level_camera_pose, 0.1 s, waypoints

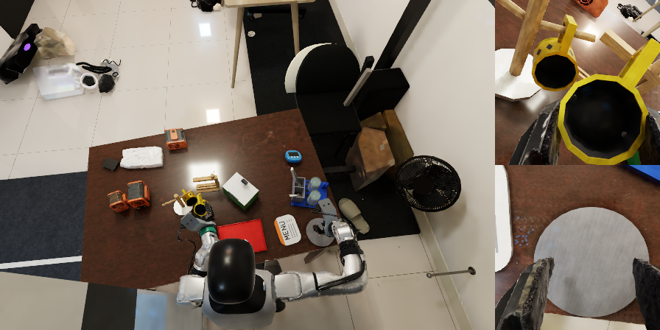R 292 1071 272, -16 92 35, 97 8 25, 57. L -198 1013 329, -32 30 90, 79 -44 43, 53. Camera 1135, -1 89 46, 100 1 0
R573768318484592535597508525057 L451753332468530590579456543053

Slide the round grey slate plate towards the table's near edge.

R573768318484592536597507524058 L435755326448520583574460555042
